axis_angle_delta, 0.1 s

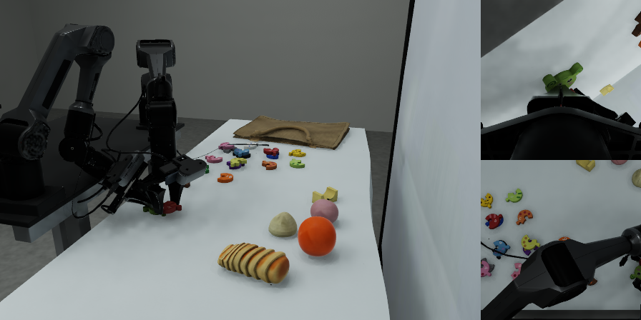R 184 -123 23, 75 22 -62, 21 81 55, 0. L 224 -128 29, -1 1 -100, 32 95 0, 48. Camera 627 -930 459, -25 91 -34, 96 27 0

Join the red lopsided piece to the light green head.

right position: -0.2 0.0 -0.4; rotation: -0.29 0.92 -0.28 1.5
left position: 0.1 0.0 -0.5; rotation: -0.19 -0.89 -0.41 0.6; gripper: 0.4
